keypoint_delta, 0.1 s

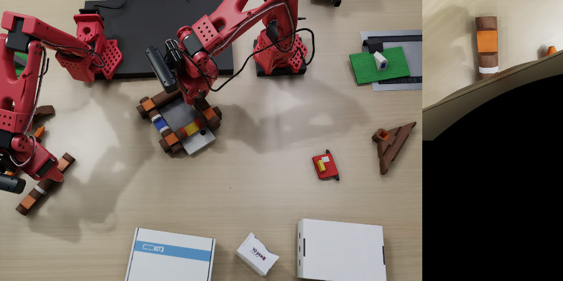R -295 627 180, 0 100 0, -79 0 61, 26. L -33 606 320, 1 100 -1, 84 -1 55, 20. Camera 641, -1 93 36, 100 1 0

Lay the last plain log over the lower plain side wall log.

R505497496486501510514501488 L499499502516498509493500494
